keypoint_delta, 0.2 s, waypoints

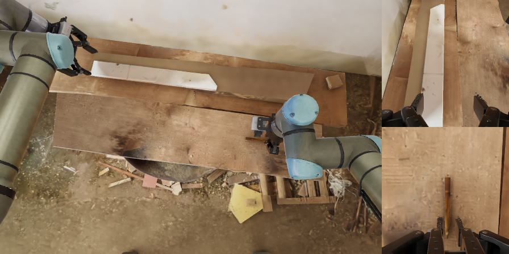R 261 938 212, 1 100 1, 14 -1 99, 20. L -315 800 425, 51 86 -6, -12 -1 -99, 73. Camera 973, 0 97 26, 100 0 0

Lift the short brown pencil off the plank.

R501506499499499495500499504 L500500500500500504499500496
